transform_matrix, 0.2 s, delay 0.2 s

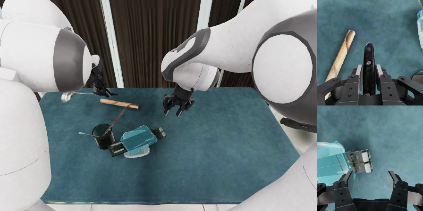R 474 -77 175, -6 32 -95, 19 -93 -32, 50. L 609 241 180, 6 -45 -89, -99 -12 -1, 18. Camera -81 -11 752, 72 0 -69, -1 -100 -1
right matrix: 0.980 0.186 -0.064 0.474 0.197 -0.928 0.315 -0.077 -0.001 -0.322 -0.947 0.175; gripper: 0.050
left matrix: 0.103 -0.993 0.060 0.609 -0.884 -0.119 -0.452 0.241 0.456 -0.006 -0.890 0.180; gripper: 0.018

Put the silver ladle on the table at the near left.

right matrix: 0.980 0.186 -0.064 0.474 0.197 -0.928 0.316 -0.077 -0.001 -0.322 -0.947 0.175
left matrix: -0.031 -0.999 -0.022 0.454 -0.877 0.038 -0.480 0.252 0.480 0.004 -0.877 0.220; gripper: 0.000
